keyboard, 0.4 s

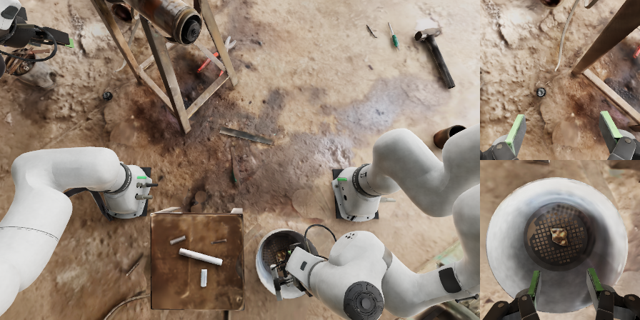R 174 757 -184, -11 99 -6, -24 3 97, 62. L -527 531 451, 1 89 46, 100 1 -4, 91. Camera 917, -1 98 20, 100 1 0

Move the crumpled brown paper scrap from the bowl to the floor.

R> f2 s1 x1
